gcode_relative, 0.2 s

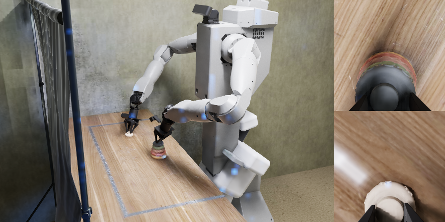R 498 -292 33, 33 29 -90, 65 -76 0, 27. L 405 42 103, 21 -38 -90, -88 -48 0, 39. Camera 951 1708 915, -31 -89 -34, -94 33 0

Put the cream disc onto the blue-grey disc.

T1 G91 G1 X-1.4 Y4.5 Z7.0 A-0.1 B-0.3 C1.2 S0.0
T2 G91 G1 X0.8 Y1.3 Z5.6 A0.2 B-0.3 C0.2 S40.3
